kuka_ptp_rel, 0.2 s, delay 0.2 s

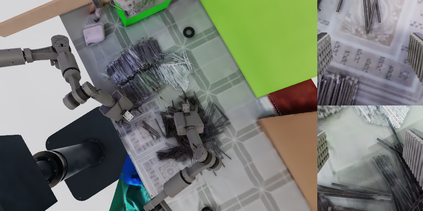R joints -48 94 101 -76 40 91 -43, 602 -70 110, 23 57 -79, 88 -46 -7, 60. L joints 23 97 -44 -93 -51 95 -14, 393 -13 119, 14 -36 -92, -97 -24 -5, 61. Camera 466 -110 1049, 5 9 -99, 84 -54 -1

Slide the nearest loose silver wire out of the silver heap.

R: PTP_REL {A1 1.10, A2 0.21, A3 -0.19, A4 3.10, A5 0.80, A6 -1.49, A7 -2.92}
R: GRIP(62.0)
L: PTP_REL {A1 -0.72, A2 0.76, A3 0.50, A4 1.87, A5 -0.30, A6 -1.46, A7 2.41}
L: GRIP(61.6)
